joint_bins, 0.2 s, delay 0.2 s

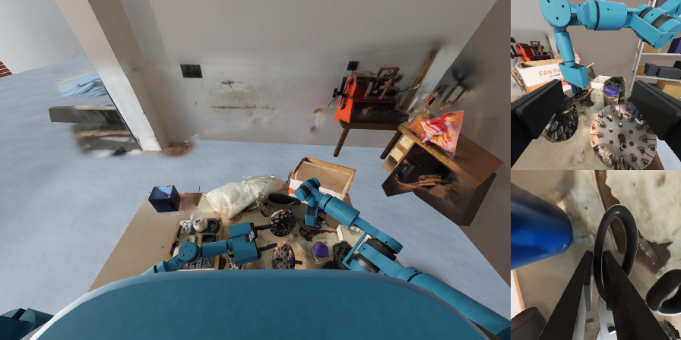R joints 138 -95 39 46 27 -94 -28, 507 -305 38, -6 -20 -98, -92 40 -3, 9. L joints -86 -85 142 -100 -77 24 76, 352 -58 208, 24 -97 -4, -97 -24 1, 71. Torso joints 357. Base. Camera 60 1 861, 72 0 -70, -1 -100 0

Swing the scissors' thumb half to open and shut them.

128 128 128 128 128 128 128 0 128 128 128 128 128 128 128 254 128 128 128 128
